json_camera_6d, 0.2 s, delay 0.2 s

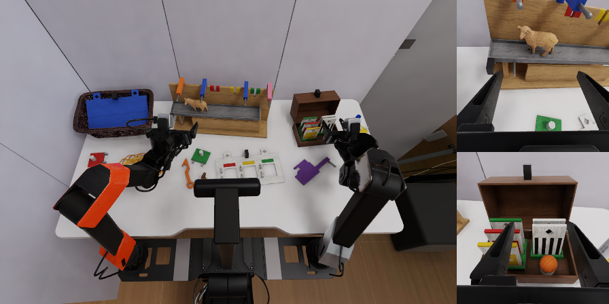R 390 -113 910, -13 -78 61, 99 -10 8, 63. L -158 -100 855, 23 -68 70, 97 8 -25, 92. Camera 855, 0 -50 -87
{"right": {"position": [0.390, -0.113, 0.910], "rotation": [0.006, -0.612, -0.791, 0.992, -0.098, 0.084], "gripper": 0.063}, "left": {"position": [-0.158, -0.100, 0.855], "rotation": [-0.117, -0.733, -0.670, 0.965, 0.075, -0.250], "gripper": 0.092}}

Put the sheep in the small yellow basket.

{"right": {"position": [0.390, -0.113, 0.910], "rotation": [0.006, -0.612, -0.791, 0.992, -0.098, 0.083], "gripper": 0.062}, "left": {"position": [-0.126, -0.123, 0.901], "rotation": [-0.334, -0.574, -0.747, 0.937, -0.121, -0.327], "gripper": 0.093}}
